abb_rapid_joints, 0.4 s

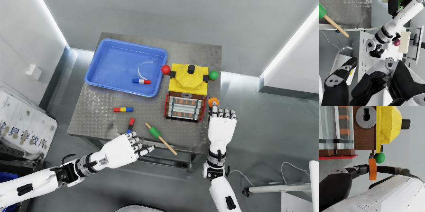R joints -26 -22 36 -84 60 27 -50, 548 -161 151, 95 30 -5, 6 0 100, 10, tips -5 122 207, -5 150 201, -15 117 145, -33 120 143, -51 125 142. L joints -28 50 -51 -126 -57 5 21, 349 16 162, 11 -84 -53, 5 -53 84, 43, tips 86 93 178, 88 166 183, 74 120 126, 90 120 117, 107 125 111. Camera 220 -48 799, 40 9 -91, 21 -98 0
T_ROB_R: MoveAbsJ [-25.7,-21.9,36.4,-84.2,59.5,26.7,-50.3], vmax, fine, tool0;
T_ROB_R: g_MoveTo 10.2;
T_ROB_R: Set_thumb [-4.6,122.3,207.1];
T_ROB_R: Set_index [-5.2,149.5,201.4];
T_ROB_R: Set_middle [-15.4,116.8,145.3];
T_ROB_R: Set_ring [-33.1,120.0,143.2];
T_ROB_R: Set_little [-50.7,124.7,142.5];
T_ROB_L: MoveAbsJ [-27.6,50.3,-50.7,-126.3,-57.3,5.0,21.2], vmax, fine, tool0;
T_ROB_L: g_MoveTo 43.3;
T_ROB_L: Set_thumb [86.4,93.3,177.6];
T_ROB_L: Set_index [88.4,165.5,182.9];
T_ROB_L: Set_middle [74.2,119.9,126.0];
T_ROB_L: Set_ring [89.7,120.5,117.1];
T_ROB_L: Set_little [107.4,124.6,110.7];

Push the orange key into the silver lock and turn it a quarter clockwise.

T_ROB_R: MoveAbsJ [-25.9,-21.1,37.1,-84.3,60.4,27.5,-49.9], vmax, fine, tool0;
T_ROB_R: g_MoveTo 0.0;
T_ROB_R: Set_thumb [-4.6,122.2,207.2];
T_ROB_R: Set_index [-5.2,149.3,201.3];
T_ROB_L: g_MoveTo 46.9;
T_ROB_L: Set_thumb [86.4,93.8,177.5];
T_ROB_L: Set_index [88.3,164.9,182.8];
